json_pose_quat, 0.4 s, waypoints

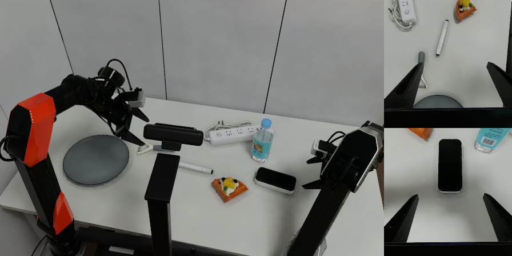R 295 -366 94, 11 71 -70, 99 -15 0, 93. L 255 139 212, 14 -71 -69, -98 -18 -1, 93. Camera -412 -166 945, 69 16 -71, 22 -98 -1
{"right": {"position": [0.295, -0.366, 0.094], "rotation": [0.254, -0.700, -0.598, -0.296], "gripper": 0.093}, "left": {"position": [0.255, 0.139, 0.212], "rotation": [0.248, 0.707, -0.589, 0.304], "gripper": 0.093}}

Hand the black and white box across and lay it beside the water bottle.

{"right": {"position": [0.295, -0.370, 0.097], "rotation": [0.253, -0.701, -0.597, -0.297], "gripper": 0.094}, "left": {"gripper": 0.094}}
